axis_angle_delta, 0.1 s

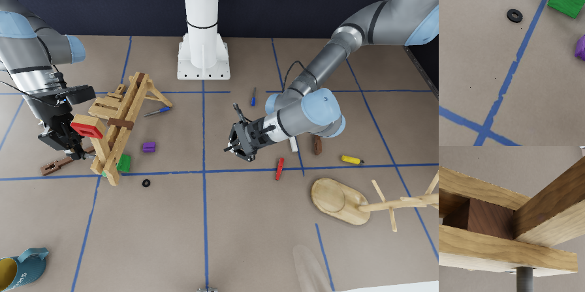R 592 -356 208, 64 14 -76, 77 0 64, 19. L 568 75 147, -5 -58 -81, -89 -34 30, 0. Camera 807 5 703, -41 7 -91, 6 100 5

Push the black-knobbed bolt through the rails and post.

right position: 0.2 0.1 -0.1; rotation: 0.56 -0.82 -0.12 0.3; gripper: 0.0
left position: 0.0 0.0 0.0; rotation: -0.31 0.77 -0.56 0.1; gripper: 0.0
